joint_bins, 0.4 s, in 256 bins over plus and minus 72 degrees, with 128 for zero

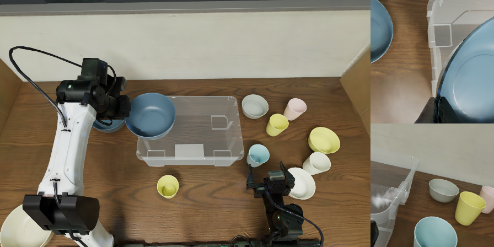R joints 0 0 1 -4 0 -14, 245 -255 182, 100 -1 -8, 1 -97 23, 93. L joints -3 105 113 -75 12 -2, 413 200 263, 37 -22 -90, -9 -98 20, 4. Camera 21 20 883, 49 -2 -87, -3 -100 1

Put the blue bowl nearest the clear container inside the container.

128 128 128 128 128 128 255 116 129 122 137 124 119 0
